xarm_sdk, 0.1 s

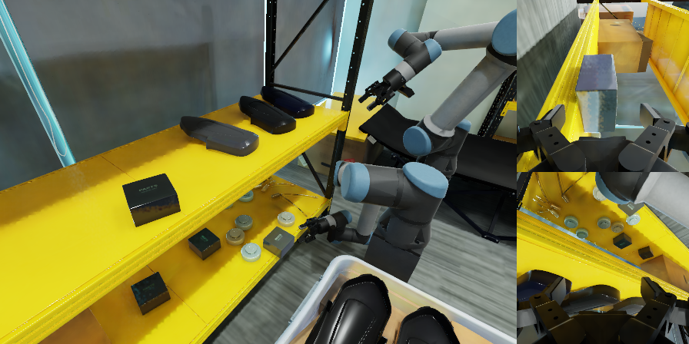R 304 -70 867, 53 47 -70, -67 74 0, 85. L 394 177 264, 42 91 0, 0 0 100, 85. Camera -26 1004 1231, 53 -64 -55, -77 -64 0
right.set_servo_cartesian([303.5, -70.1, 866.8, 180.0, 45.2, -138.1])
right.set_gripper_position(849)
left.set_servo_cartesian([394.1, 177.4, 263.6, 90.0, -0.1, 155.1])
left.set_gripper_position(848)

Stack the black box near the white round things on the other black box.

right.set_servo_cartesian([303.5, -70.2, 867.0, 180.1, 45.2, -138.0])
right.set_gripper_position(850)
left.set_servo_cartesian([392.2, 180.3, 261.6, 89.6, -0.3, 155.1])
left.set_gripper_position(847)
